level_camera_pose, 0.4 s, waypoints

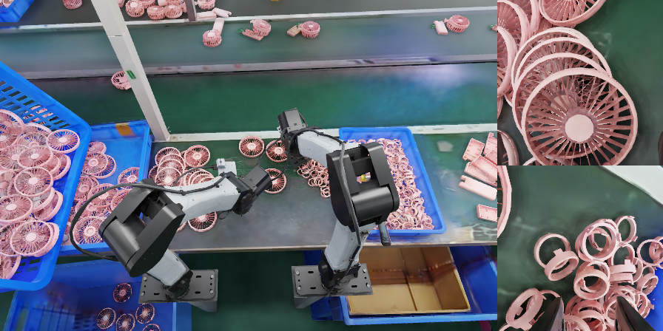R 180 769 509, 36 83 42, 80 -51 32, 33. L -123 761 376, -48 69 54, 88 40 26, 97. Camera 825, -2 86 52, 100 2 0
R545692377536583542580449532033 L469690344452569554588540526097

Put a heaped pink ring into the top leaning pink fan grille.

R547692376539583540579447531032 L469690344452569554588540526098
